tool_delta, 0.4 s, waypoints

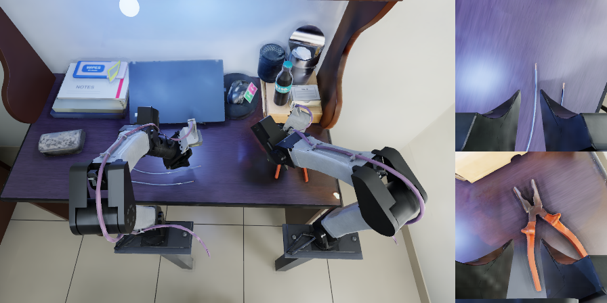R 188 791 437, 37 66 66, 87 0 -49, 36. L -136 804 398, 66 73 19, 28 1 -96, 27. Camera 858, 0 88 47, 100 0 0

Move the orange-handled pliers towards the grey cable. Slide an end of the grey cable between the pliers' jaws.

R483502515500498497499 L487507515499499496500
